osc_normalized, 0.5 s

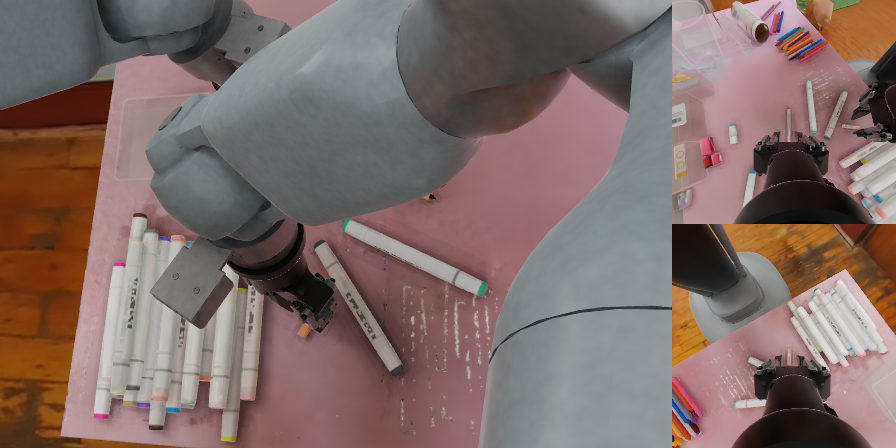R 295 81 23, -16 10 -98, 51 86 0, 35. L 452 30 23, -17 -37 -91, -91 42 -1, 35. Camera 152 -201 855, 26 29 -92, 8 -96 -28

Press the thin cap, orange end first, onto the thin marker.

[-0.008, 0.006, -0.051, 0.000, -0.001, 0.006, 0.29, -0.009, -0.021, -0.046, 0.000, 0.000, 0.000, 0.29]
